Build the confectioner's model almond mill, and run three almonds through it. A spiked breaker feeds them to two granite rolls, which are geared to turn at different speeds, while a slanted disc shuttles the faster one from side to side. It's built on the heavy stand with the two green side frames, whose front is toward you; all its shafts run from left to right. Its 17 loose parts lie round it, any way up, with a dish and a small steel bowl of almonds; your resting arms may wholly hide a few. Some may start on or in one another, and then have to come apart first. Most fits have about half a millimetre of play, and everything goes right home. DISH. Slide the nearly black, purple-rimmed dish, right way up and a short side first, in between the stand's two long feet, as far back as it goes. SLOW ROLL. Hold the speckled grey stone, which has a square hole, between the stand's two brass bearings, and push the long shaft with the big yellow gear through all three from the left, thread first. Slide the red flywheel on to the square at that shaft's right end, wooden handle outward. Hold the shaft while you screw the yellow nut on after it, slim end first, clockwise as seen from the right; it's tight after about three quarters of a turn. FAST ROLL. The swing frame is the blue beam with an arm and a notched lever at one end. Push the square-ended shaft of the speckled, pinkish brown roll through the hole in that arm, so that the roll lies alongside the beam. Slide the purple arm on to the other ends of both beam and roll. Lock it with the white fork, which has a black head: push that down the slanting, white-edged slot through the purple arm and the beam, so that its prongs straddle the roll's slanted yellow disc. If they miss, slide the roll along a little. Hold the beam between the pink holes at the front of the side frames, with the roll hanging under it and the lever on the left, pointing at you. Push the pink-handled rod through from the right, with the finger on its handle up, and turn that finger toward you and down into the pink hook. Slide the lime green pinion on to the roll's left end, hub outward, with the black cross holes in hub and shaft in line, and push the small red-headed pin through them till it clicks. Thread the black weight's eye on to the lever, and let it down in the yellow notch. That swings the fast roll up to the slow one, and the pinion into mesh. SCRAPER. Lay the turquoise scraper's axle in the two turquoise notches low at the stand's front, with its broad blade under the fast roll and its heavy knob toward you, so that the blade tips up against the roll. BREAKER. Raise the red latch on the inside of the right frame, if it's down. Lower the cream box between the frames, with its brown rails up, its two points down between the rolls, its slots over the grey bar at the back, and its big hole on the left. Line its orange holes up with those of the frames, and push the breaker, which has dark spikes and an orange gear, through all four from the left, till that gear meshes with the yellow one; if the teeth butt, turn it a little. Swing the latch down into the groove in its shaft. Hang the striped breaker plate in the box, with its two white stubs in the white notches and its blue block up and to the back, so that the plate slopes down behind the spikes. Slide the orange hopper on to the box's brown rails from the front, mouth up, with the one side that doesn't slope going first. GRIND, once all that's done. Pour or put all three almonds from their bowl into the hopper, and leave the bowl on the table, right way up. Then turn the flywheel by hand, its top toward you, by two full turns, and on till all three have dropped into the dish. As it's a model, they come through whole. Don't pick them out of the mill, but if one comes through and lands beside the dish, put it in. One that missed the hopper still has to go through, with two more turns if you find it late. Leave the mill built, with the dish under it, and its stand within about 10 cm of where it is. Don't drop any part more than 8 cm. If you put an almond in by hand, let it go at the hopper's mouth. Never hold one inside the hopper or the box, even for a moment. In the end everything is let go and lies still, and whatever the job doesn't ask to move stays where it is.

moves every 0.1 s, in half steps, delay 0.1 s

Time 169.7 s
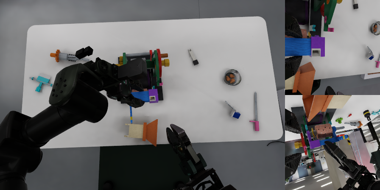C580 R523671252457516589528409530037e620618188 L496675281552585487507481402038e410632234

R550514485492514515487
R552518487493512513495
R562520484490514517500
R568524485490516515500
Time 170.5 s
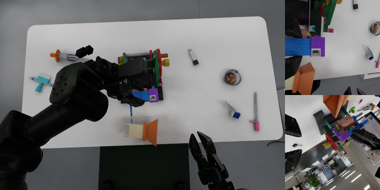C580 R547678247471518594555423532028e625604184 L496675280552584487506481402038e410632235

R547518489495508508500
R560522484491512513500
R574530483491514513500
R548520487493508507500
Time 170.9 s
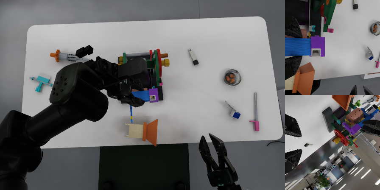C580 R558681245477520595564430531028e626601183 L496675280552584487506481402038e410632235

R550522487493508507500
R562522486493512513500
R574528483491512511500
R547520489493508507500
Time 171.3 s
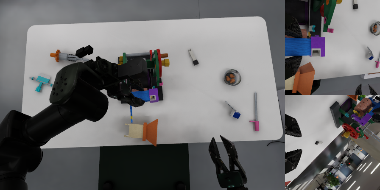C580 R570686242482523596573438529028e627599183 L496675280552584487506481402038e410632235

R549520489493508507500
R560524486493512513500
R574530483491514513500
R548522487493508507500
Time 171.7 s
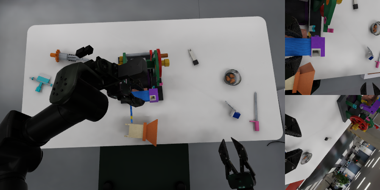C580 R582690241487526596580446526028e627598182 L496675280552584487506481402038e410632235

R545520488493508509500
R557524488492512515500
R570530485490512515500
R546522486493508509500
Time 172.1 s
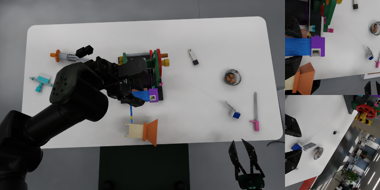C580 R593694239492530595587456522028e626599182 L496675280552584487506481402038e410632235

R547522489493510509500
R557526490490514517500
R566530486488514515500
R566532486488516517500
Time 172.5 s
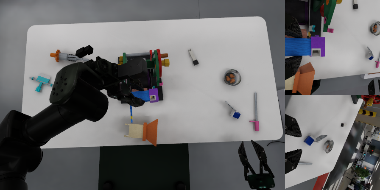C580 R603697238497535594593466516028e626601182 L496675280552584487506481402038e410632235

R565532488488516521500
R549524491490512515500
R539522494490514515500
R532524499488516519500
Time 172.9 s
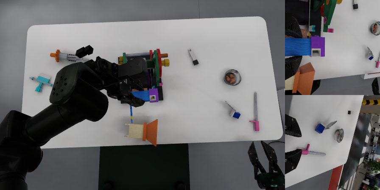C580 R615703238503542591598482506028e626603180 L496675280552584487506481402038e410632235

R528522497490512517500e499498488
R515510495495506510500e499498488
R512510501495508508500
R511514507493510511500
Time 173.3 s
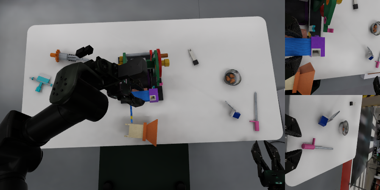C580 R619706238505547588600491500028e626603179 L496675280552584487506481402038e410632235

R509512509493510511500
R507510507495508510500
R503508510495506508500
R501508512495506508500
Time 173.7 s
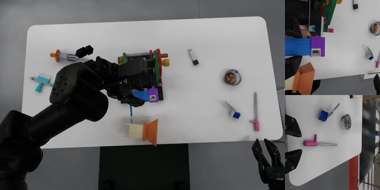C580 R620708239506551586600497495028e626602180 L496675280552584487506481402038e410632235

R501506514497506508500
R499504512497504506500
R499502506
hold
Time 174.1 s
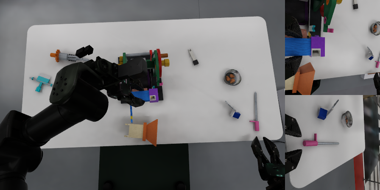C580 R620709241506553585600501492028e626601180 L496675280552584487506481402038e410632235

hold
hold
R502508516 L499500512
R501516528500500498500 L498498522
R499510526 L498498520
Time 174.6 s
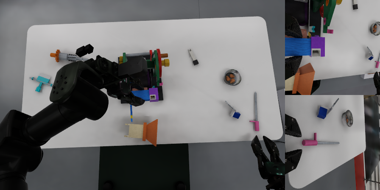C580 R621711244507553585600500492028e626602181 L496675283552584487506481402038e411632235

R500510520 L499500512
R502512516 L499500506
R498510516 L499500506
R501508514 L501500506
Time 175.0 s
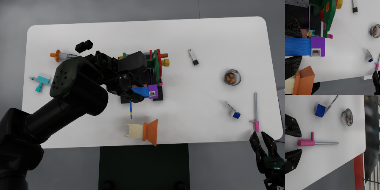C580 R621712247507553585600500492028e626603181 L496675284552584487506481402038e411631236

R501506514 L500500504
R501508514
R499508514
R499506510
